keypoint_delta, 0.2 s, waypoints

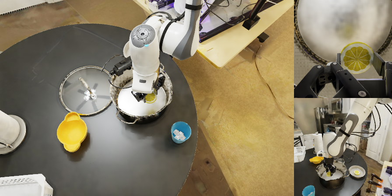R 8 812 408, 5 100 -4, 82 -2 58, 57. Camera 904, 0 90 44, 100 0 0

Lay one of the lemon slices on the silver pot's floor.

R507568473530499519464502472
